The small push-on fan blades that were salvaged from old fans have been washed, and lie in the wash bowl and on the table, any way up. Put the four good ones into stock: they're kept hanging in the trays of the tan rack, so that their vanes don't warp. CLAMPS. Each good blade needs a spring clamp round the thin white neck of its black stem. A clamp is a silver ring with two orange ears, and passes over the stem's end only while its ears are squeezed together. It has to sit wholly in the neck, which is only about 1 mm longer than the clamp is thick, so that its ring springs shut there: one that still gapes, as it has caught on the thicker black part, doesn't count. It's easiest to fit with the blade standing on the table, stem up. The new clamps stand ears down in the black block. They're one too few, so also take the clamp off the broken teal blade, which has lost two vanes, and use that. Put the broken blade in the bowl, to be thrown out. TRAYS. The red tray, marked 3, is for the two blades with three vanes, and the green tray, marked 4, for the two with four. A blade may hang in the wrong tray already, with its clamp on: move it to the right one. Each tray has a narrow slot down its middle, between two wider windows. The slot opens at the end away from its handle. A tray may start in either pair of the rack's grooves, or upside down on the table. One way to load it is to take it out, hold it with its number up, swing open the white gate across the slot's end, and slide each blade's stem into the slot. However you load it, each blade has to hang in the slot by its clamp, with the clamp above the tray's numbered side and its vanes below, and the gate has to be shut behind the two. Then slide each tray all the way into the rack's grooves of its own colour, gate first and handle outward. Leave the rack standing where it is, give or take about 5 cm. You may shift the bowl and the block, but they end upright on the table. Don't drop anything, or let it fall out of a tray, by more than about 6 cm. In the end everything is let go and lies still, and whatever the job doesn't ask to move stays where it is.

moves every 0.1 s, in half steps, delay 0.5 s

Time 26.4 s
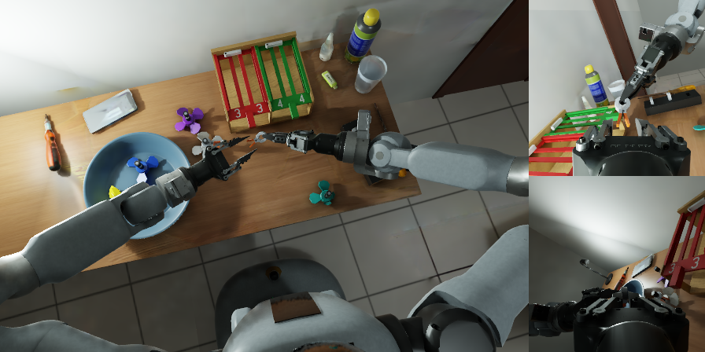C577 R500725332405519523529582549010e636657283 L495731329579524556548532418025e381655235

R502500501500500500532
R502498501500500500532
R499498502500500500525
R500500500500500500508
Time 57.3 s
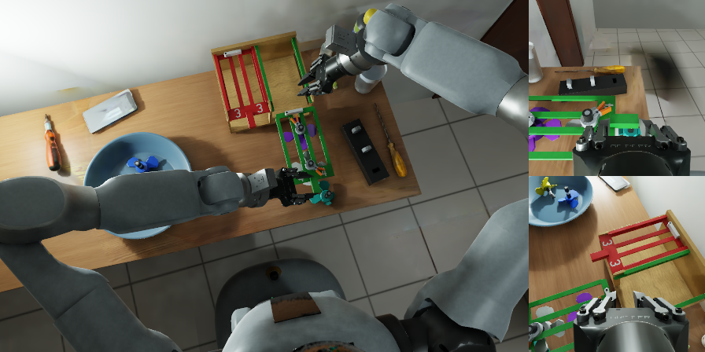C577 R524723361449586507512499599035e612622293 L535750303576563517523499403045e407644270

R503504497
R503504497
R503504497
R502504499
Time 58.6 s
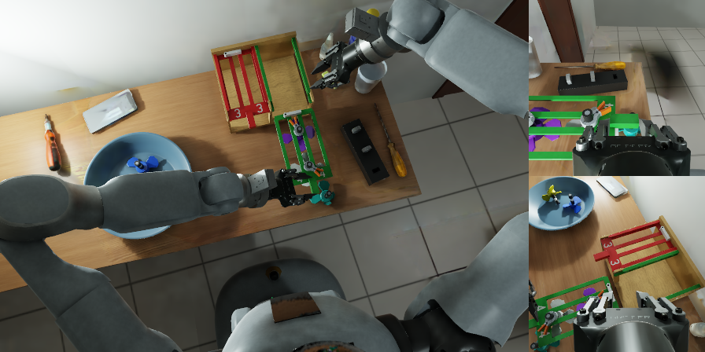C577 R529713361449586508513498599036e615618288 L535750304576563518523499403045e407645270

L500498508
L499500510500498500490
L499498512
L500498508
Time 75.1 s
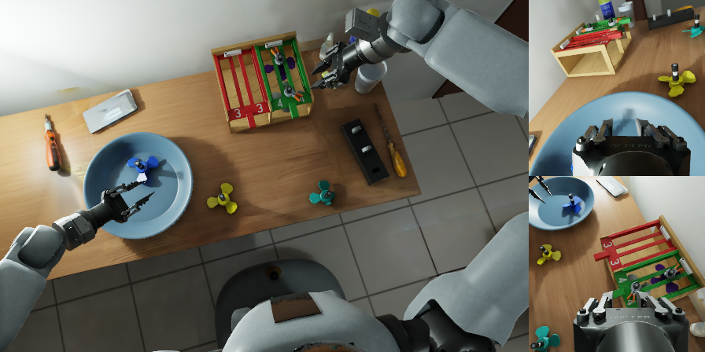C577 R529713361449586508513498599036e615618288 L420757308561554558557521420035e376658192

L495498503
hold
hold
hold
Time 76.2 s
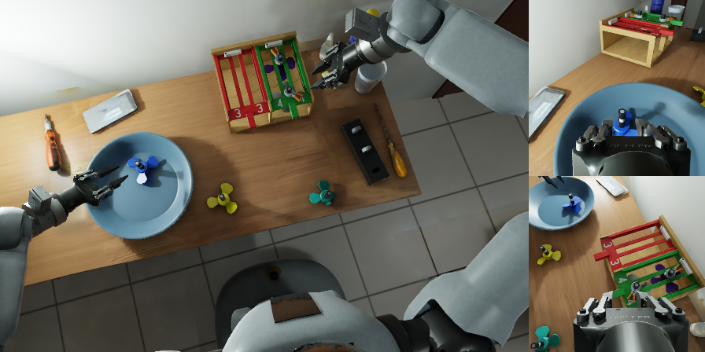C577 R529713361449586508513498599036e615618288 L406756317558556559572500431035e379678190

L511512518
L509510513
L503506505500498500464
L499500502500498500465
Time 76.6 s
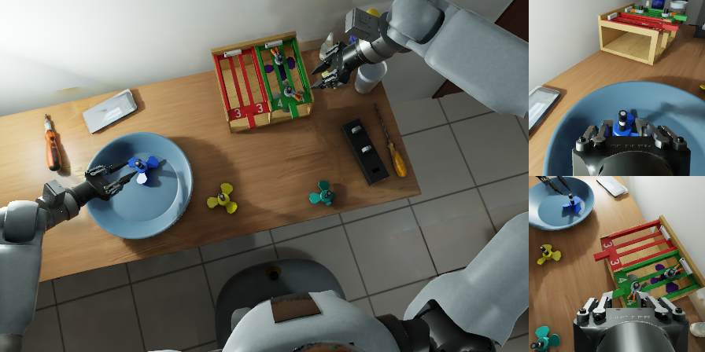C577 R529713361449586508513498599036e615618288 L411763321558556559572499430035e381687192

L500500500500500500476
L499498502500500500485
L499498502500500500485
L500498500500500500485
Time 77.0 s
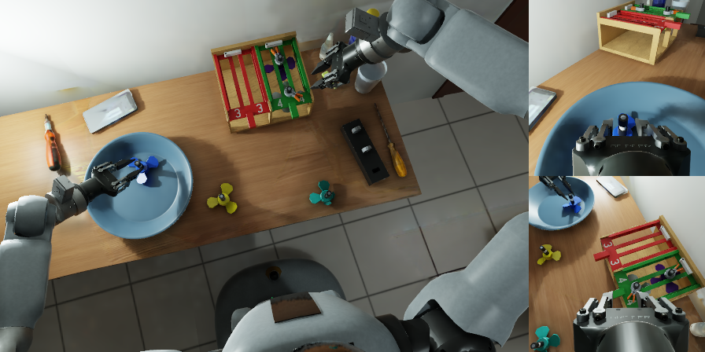C577 R529713361449586508513498599036e615618288 L413765324558556560572499431024e382691194

L500474500
L500448500
L499438504
L501446502
L502472499e498494493
L500490500e502504494
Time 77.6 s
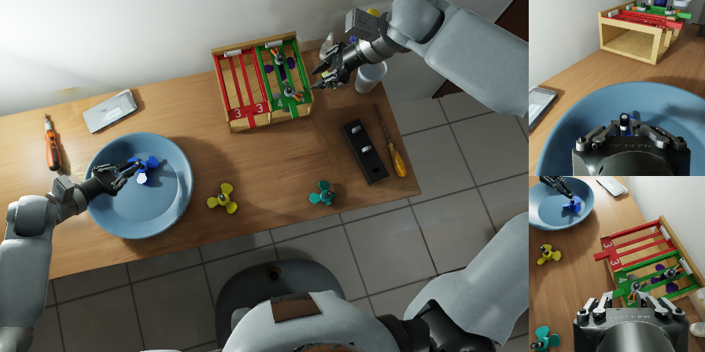C577 R529713361449586508513498599036e615618288 L413764323558556559572498431015e382690194

hold
hold
hold
L534480499500506500490
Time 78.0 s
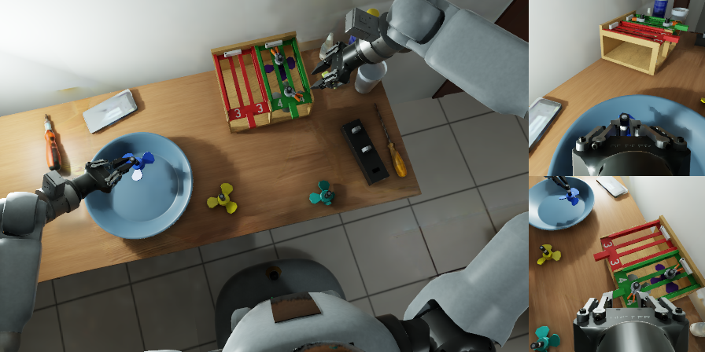C577 R529713361449586508513498599036e615618288 L413753324557556560572500431015e380685193

L567460499500512500490
L608458503502518501490
L627472502502522501490
L644486499501524498490
L642490500501524498490e525568541
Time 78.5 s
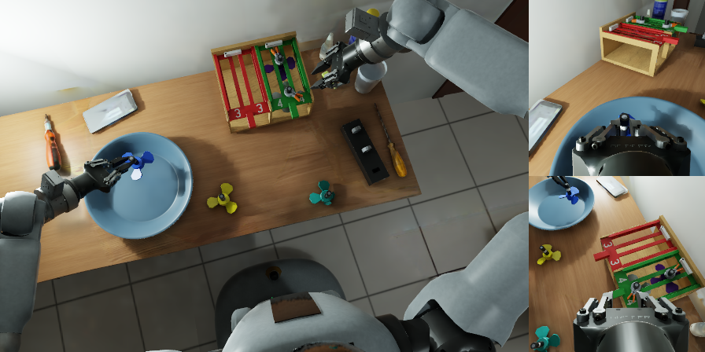C577 R529713361449586508513498599036e615618288 L415753324558556559572499430015e380686193

L640500500502524499490e532572547
L639506501502524499490
L621538500501522498490
L604564501501518498490
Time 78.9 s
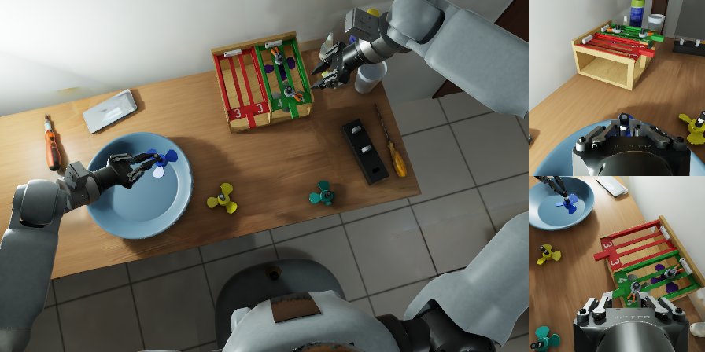C577 R529713361449586508513498599036e615618288 L438747324565557550561499421015e382691198

L554578499498508499490
L518572501
L495550503
L499532498
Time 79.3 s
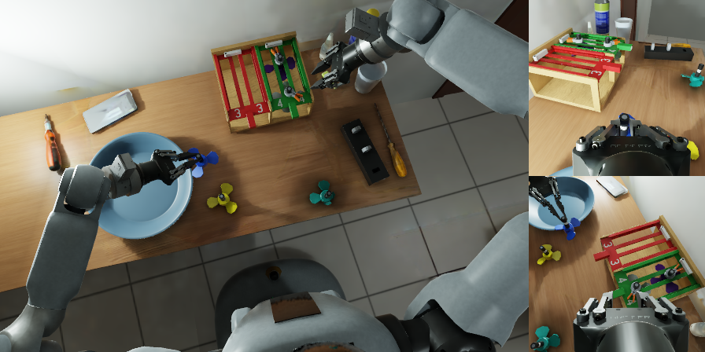C577 R529713361449586508513498599036e615618288 L465750324573556539547500412015e388703206

L498510501500500500521
L500506500500500500521
L500502500500500500518
L500502500500500500506
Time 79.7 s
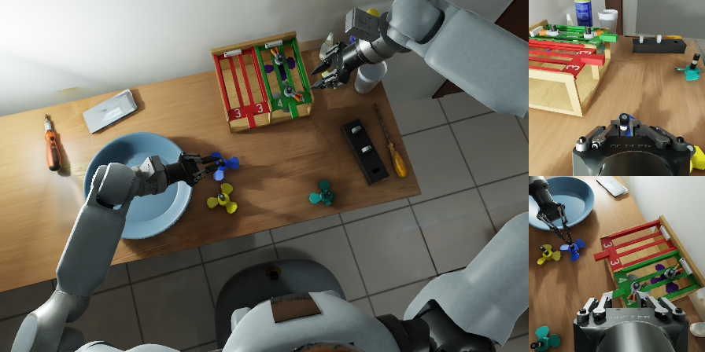C577 R529713361449586508513498599036e615618288 L473764324575556536544499410015e393710210

hold
hold
hold
hold
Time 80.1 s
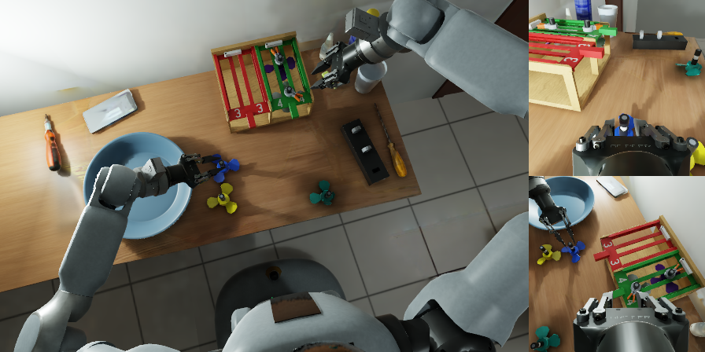C577 R529713361449586508513498599036e615618288 L472765324575556536544499410034e393711210

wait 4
L485478494
L471454485
L475424480502504501500
L491412472502508501500
L549424469502518501500
L598442471502524501500
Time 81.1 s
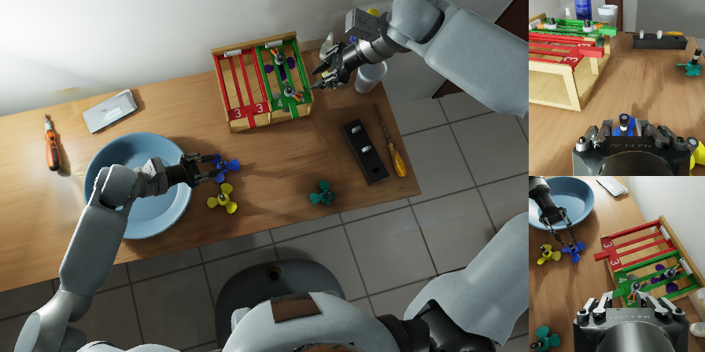C577 R529713361449586508513498599036e615618288 L472765323575556536544498410035e392709210

L631466466501528498500
L631482466500530500500e540542564
L630492468500530500500e547544568
L630490470501530498500
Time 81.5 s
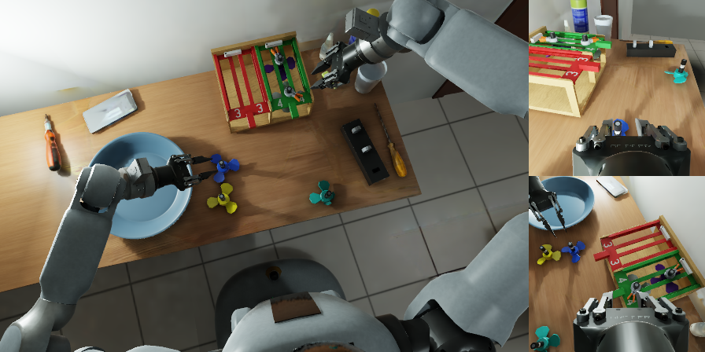C577 R529713361449586508513498599036e615618288 L470750318576556532539499408035e389705210

L627498466500530500500
L624502468500528500500
L622522469500526500500
L615538471500526500500
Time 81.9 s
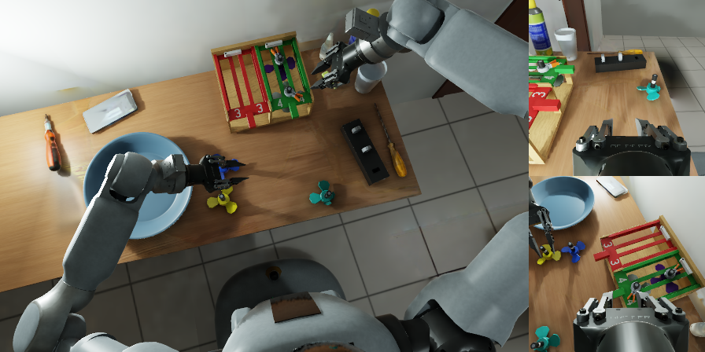C577 R529713361449586508513498599036e615618288 L497746311581556515519499402035e396711221

L586546477498520499500
L558546486498514501500
L524530497499506502500
L508508500
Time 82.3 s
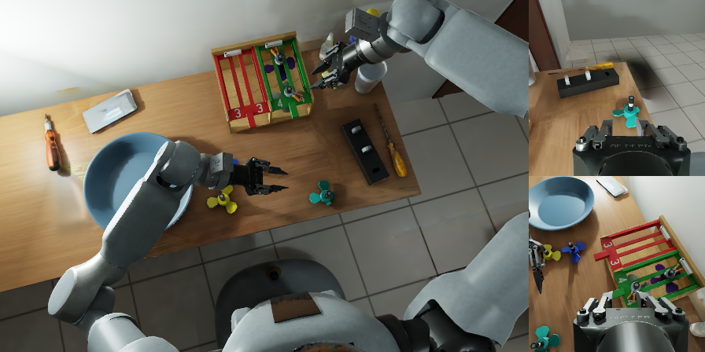C577 R529713361449586508513498599036e615618288 L523748305583556499499500400035e407718235

L497500503
L497498503
L497498503
L497498503
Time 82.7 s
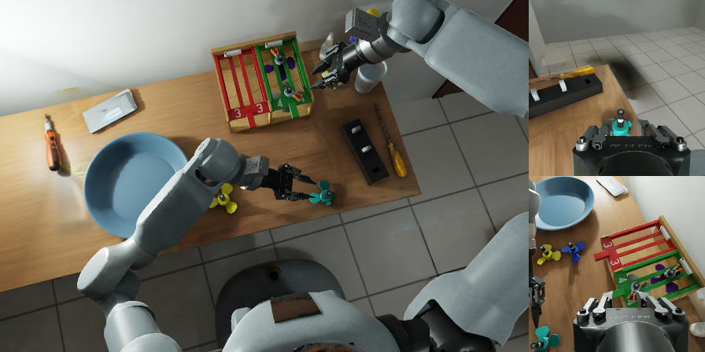C577 R529713361449586508513498599036e615618288 L537756300582556489487499401035e416721242

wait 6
L513512500
L523524500
L534532498
L535536496
L531530494
L527526493
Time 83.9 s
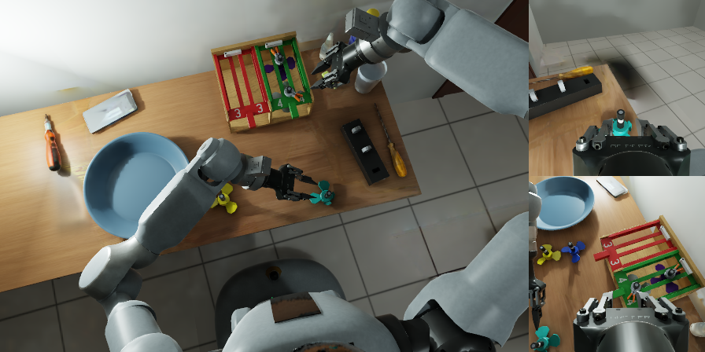C577 R529713361449586508513498599036e615618288 L537756302582556490488499401035e417722243

L522518496
L518514495
L509510497500500500464
L504506495500500500464
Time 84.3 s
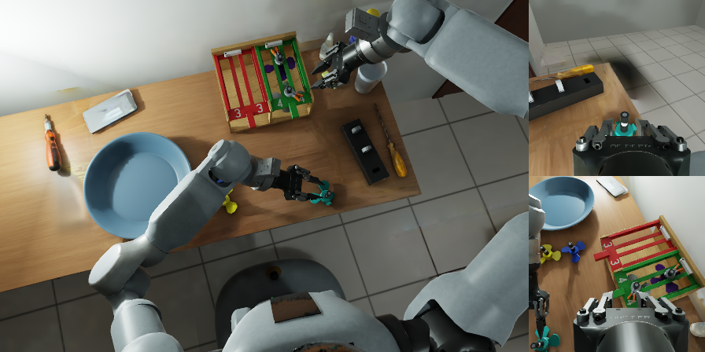C577 R529713361449586508513498599036e615618288 L544762302582556490488499401035e421724244

L502504494498502499476
L502504494498502499485
L503504497500500500485
L503504497500500500485
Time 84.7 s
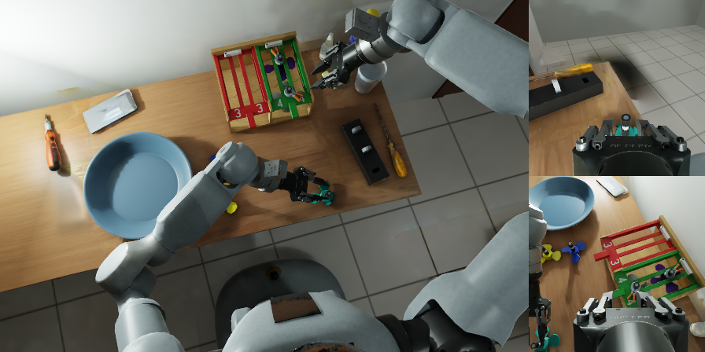C577 R529713361449586508513498599036e615618288 L547764302582556490488499401025e423725244

L501478496
L501452498
L501436502
L501440504
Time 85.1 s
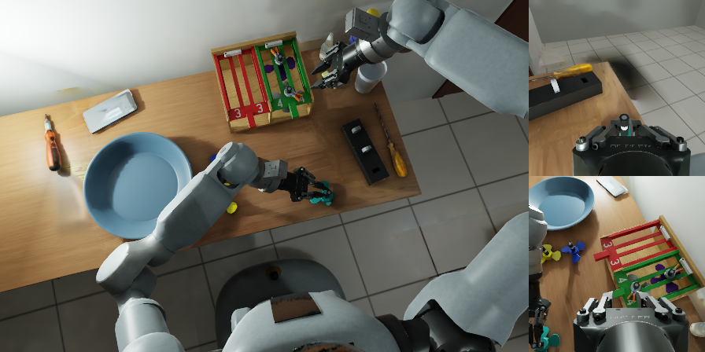C577 R529713361449586508513498599036e615618288 L547764301582556490488499401015e423725244

L500466500
L499484502
L498496501
L499496502
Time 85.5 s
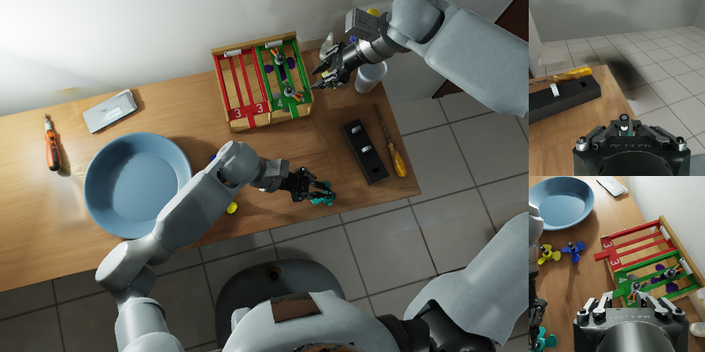C577 R529713361449586508513498599036e615618288 L547758301582556489488499401015e423724245

L499496502
L499496502
L499496502
hold
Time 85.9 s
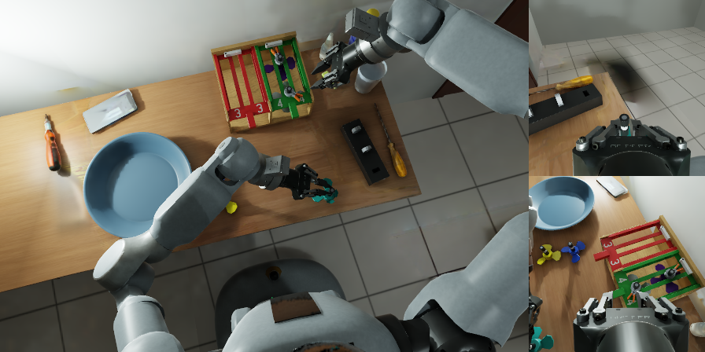C577 R529713361449586508513498599036e615618288 L547754301582556489488499401015e422723246

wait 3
L470476502500490500490
L440454505500480500490
L412440508502472501490
L401432502500468500490
L386448504502464499490
L380464504502462499490
L374482503500460500490
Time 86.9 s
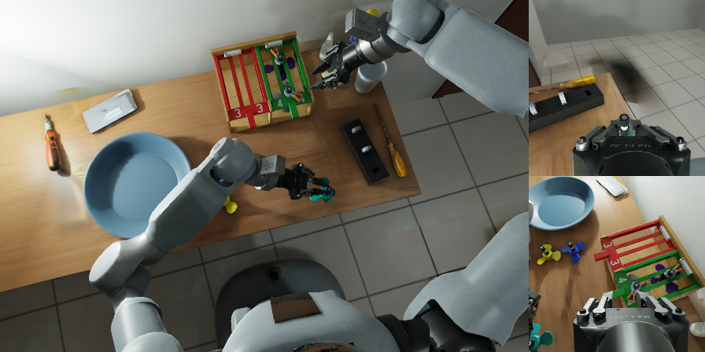C577 R529713361449586508513498599036e615618288 L540749302582556495495499400015e417722241

L373486506501460502490
L374494503499460502490
L372496504502460501490
L371500506502458501490e452408388
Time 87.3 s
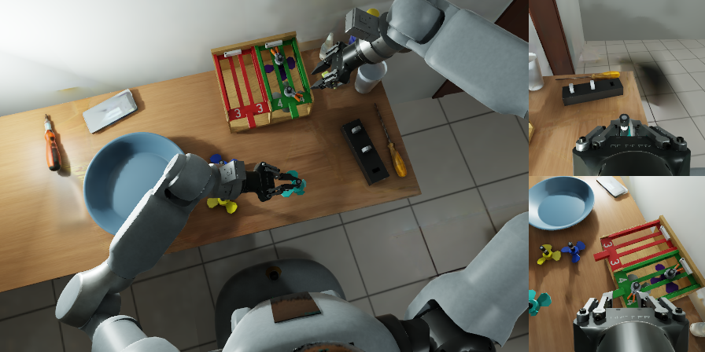C577 R529713361449586508513498599036e615618288 L517739304581556517521498402015e403717224

L371506506499458502490e452388400
L370512503499460502490
L370514503499460502490
L369520505498460501490
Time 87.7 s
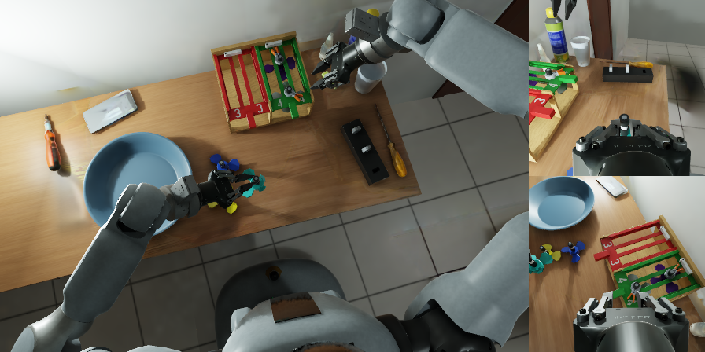C577 R529713361449586508513498599036e615618288 L490737306573556540549499413015e390704201

L369522505500458500490e523484423
L371542506500458500490e523492436
L378560504498462501490
L391578503498466499490
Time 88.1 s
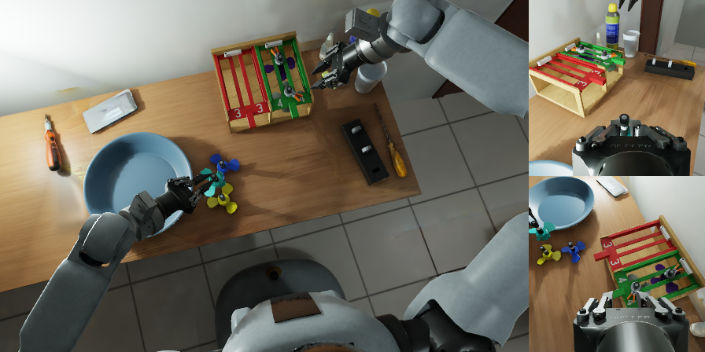C577 R529713361449586508513498599036e615618288 L463738308557556560573499432015e384689181

L401586504500470500490
L442590498498482499490e502506501
L476582497498492501490e494504515
L494554498
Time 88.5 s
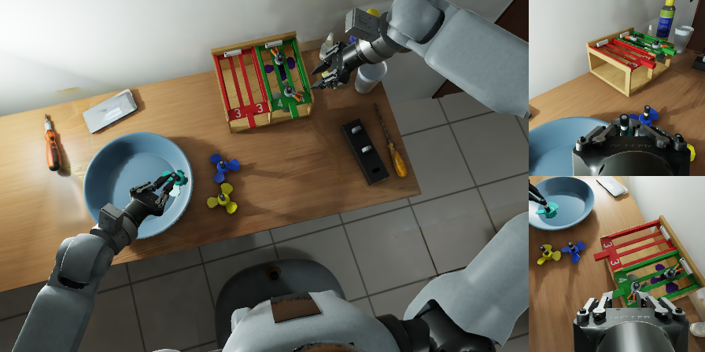C577 R529713361449586508513498599036e615618288 L438745310538556574589499455015e388687168

L496532499
L496514501500500500521
L497508497500500500521
L499504498500500500518
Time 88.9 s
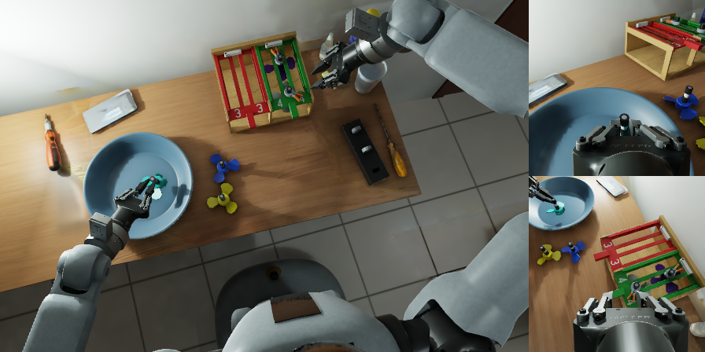C577 R529713361449586508513498599036e615618288 L426760311528555579594499467015e391690165

L499504498500500500506
L499504498
L497506497
L499504498
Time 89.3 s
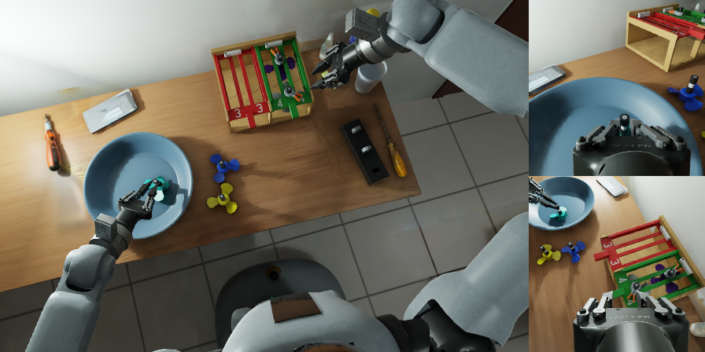C577 R529713361449586508513498599036e615618288 L425764311527556578595499467030e391691166

hold
hold
hold
hold
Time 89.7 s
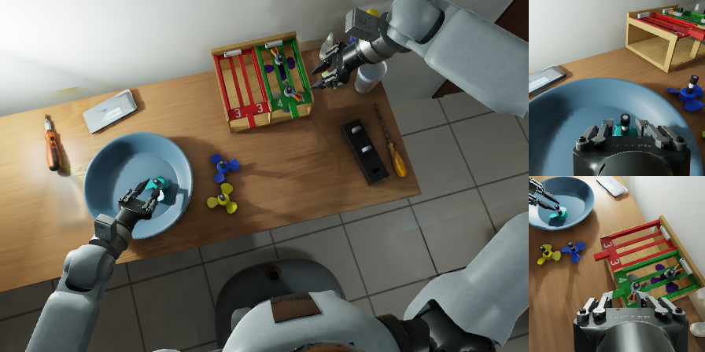C577 R529713361449586508513498599036e616618288 L425764311528555579594499467035e391690166

hold
R527522485500490500500 L497484489
R552544472499482502500 L494468479
R581570459497480503500 L492452471
R589580453497476503500 L489444466
R594582451497474503500 L492452471
R593582452497474503500 L494460479
R595580455496476505500 L499480489
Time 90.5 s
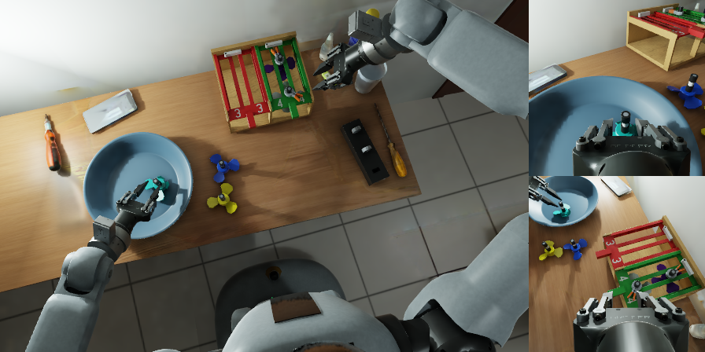C577 R534716359448585505506497600036e618620287 L424762308527556578595500467035e392689163

R597582454496476505500e536556490 L501490498
R598582456497476503500e532556491
R594580457499474504500 Le493486504
R575564466499480504500 Le490486505
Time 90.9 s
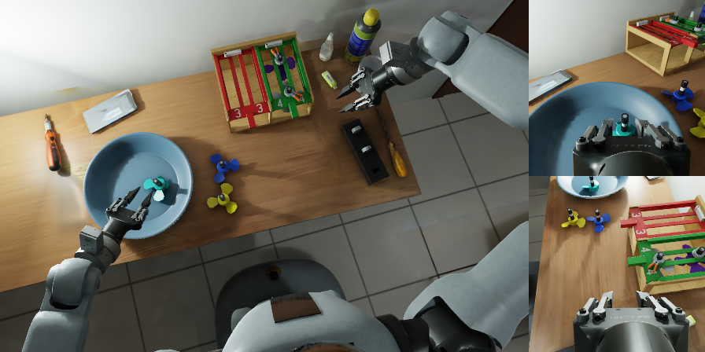C577 R552732349446584494486498599036e627628284 L422753302527556578595499467035e395686156

R560552472498486501500
R533528487498492499500
R512510495
hold
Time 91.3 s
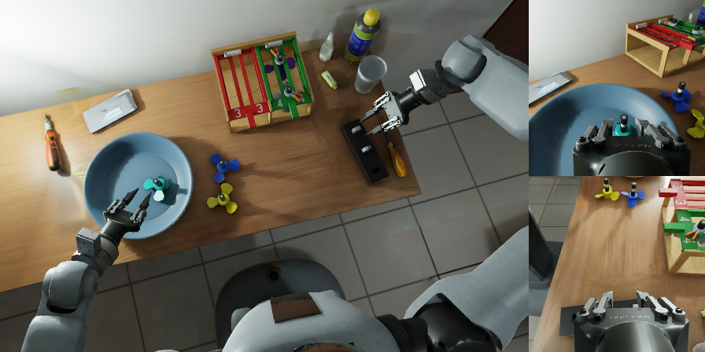C577 R571748340445582482466498594036e633637283 L422752302527556578595499468035e395685155

hold
hold
hold
hold
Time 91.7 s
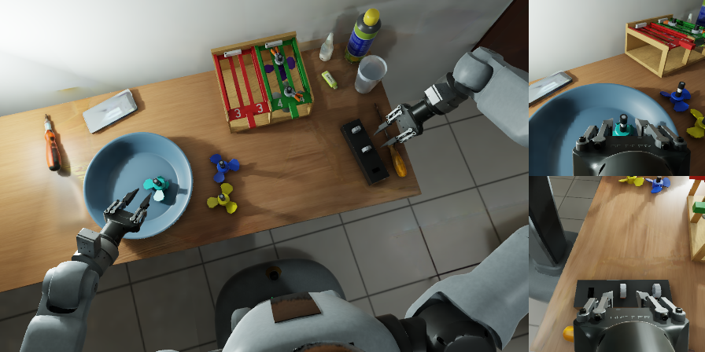C577 R579754337446581478460499592036e634642283 L422752302528556578595499467035e395684155

R493514496502500501500
R485528494
R481538486
R481540486502500501500
R483534487e502518501
R485528487
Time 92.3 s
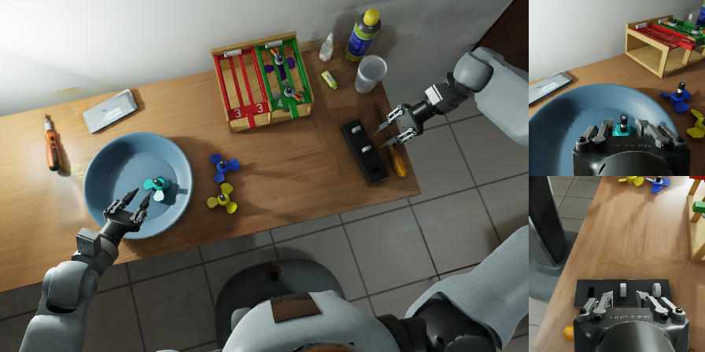C577 R578755337446581479461498592036e634642283 L422751302527556578595499467035e395684155

R487520494
R489516495
R493508496500500500464
R497502497500498500464
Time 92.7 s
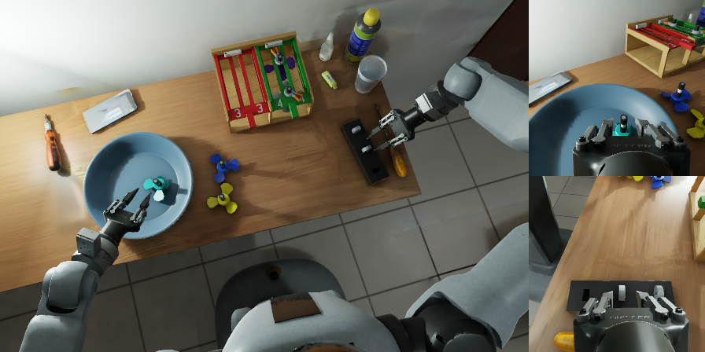C577 R575762335446582480460496592036e633644284 L422751302527556578595499467035e395684155

R500500500501500498476
R499500502500500500491
R499500502500500500491
R499502502500500500491
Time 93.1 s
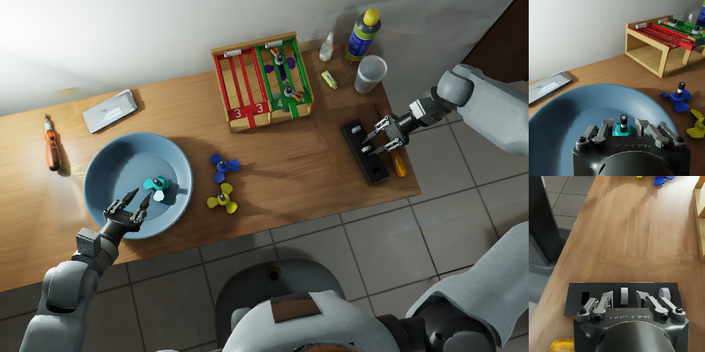C577 R573765334445581480461496592025e633646285 L422751302527556578595499467035e395684155

R500488500
R500476500
R498458501
R498450501
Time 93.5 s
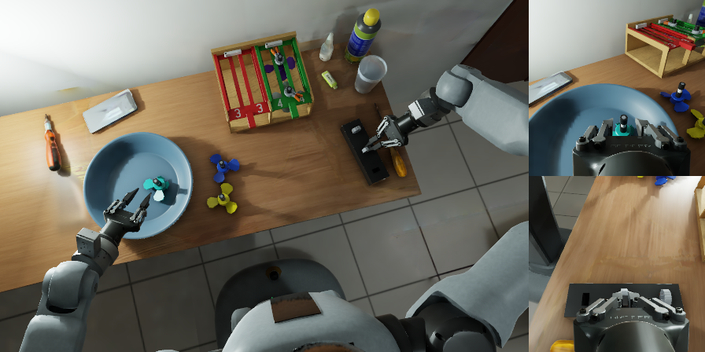C577 R573765334446581480460497592010e633645285 L422751302527556578595499467035e395684155

R499446502e520490475
R500446500e521492473
R498466501
R498484501
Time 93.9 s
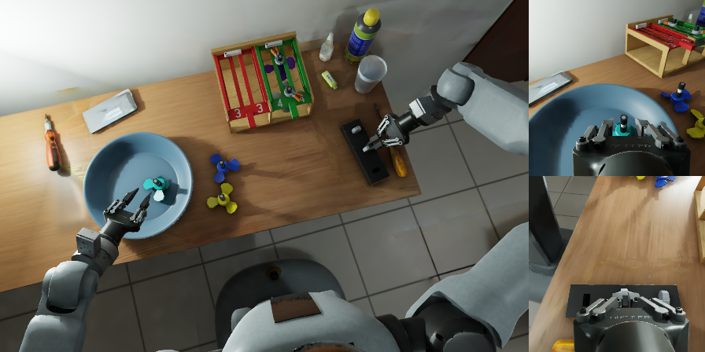C577 R573761334446582479460497592010e634644283 L422751302527556578595499467035e395684155

R501498498
R500498500
hold
R467486499489514507491 L535490510511510499505
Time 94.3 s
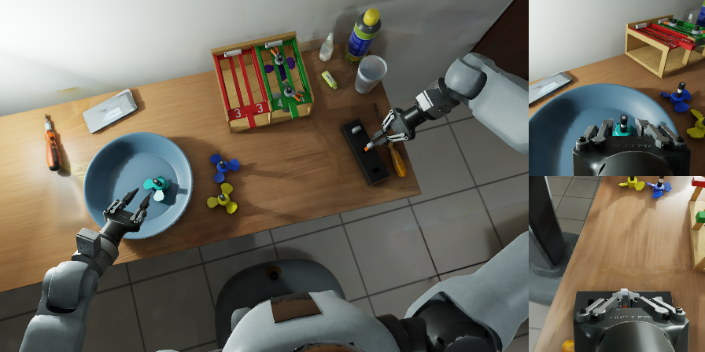C577 R573752334446582480460497592010e637642280 L422751302527556578595499467035e394684155

R432474497481530513491 L567478522521522498505
R404466493475540520491 L598472527528532496500
R388460490470544524491 L609466532535536496500
R389462488468546524491 L614468531535536496500
R387462488470546524491 L612470531535536496500
R386460485470546524491 L614468531535538496500
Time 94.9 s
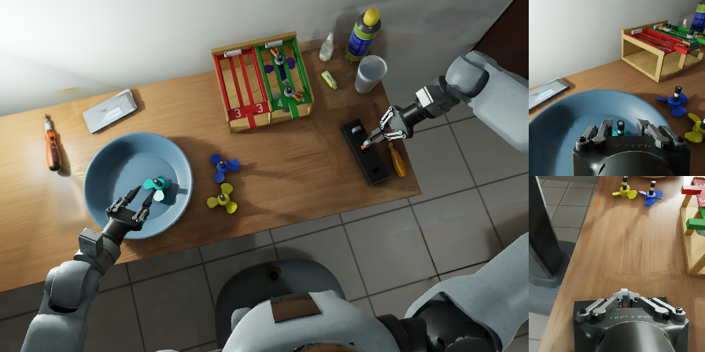C577 R566749334440578481471501596010e637642279 L429749304534549580592502460039e393684158

R386460483468546524491 L611470533535538496500
R384458483467546526491e517532486 L610466537537536494500e540616564
R385458481469544526491e514534489 L610468537537536494500e554624570
R383458480469546526491 L596476541526526495500
